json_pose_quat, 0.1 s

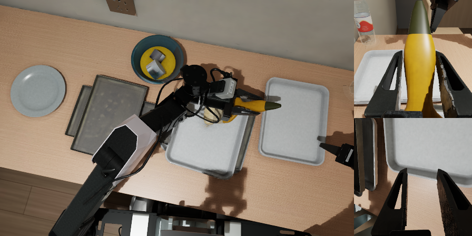R 295 -358 136, 40 47 -79, -9 -83 -54, 28. L 378 -146 197, -15 -99 3, -99 15 0, 34. Camera 184 44 865, 21 2 -98, 8 -100 0
{"right": {"position": [0.295, -0.358, 0.136], "rotation": [0.270, -0.940, 0.102, -0.182], "gripper": 0.028}, "left": {"position": [0.378, -0.146, 0.197], "rotation": [0.544, 0.454, -0.526, 0.470], "gripper": 0.034}}

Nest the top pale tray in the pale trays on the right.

{"right": {"rotation": [0.270, -0.940, 0.103, -0.183], "gripper": 0.029}, "left": {"position": [0.389, -0.113, 0.198], "rotation": [0.541, 0.456, -0.524, 0.474], "gripper": 0.000}}
